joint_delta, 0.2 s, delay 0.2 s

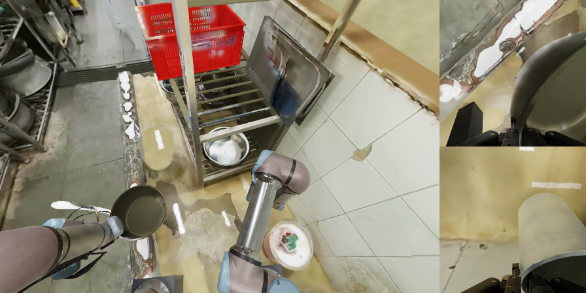R joints 63 -6 96 -205 -112 39, 563 -472 191, 17 -52 -83, 94 33 -1, 8. L joints 120 -66 141 -154 -110 152, 258 419 459, 1 -39 -92, 87 -46 20, 4. Camera 133 -9 1432, 53 -8 -85, -8 -100 4

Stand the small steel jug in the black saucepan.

R352340710433698188492 L500500500500500500496
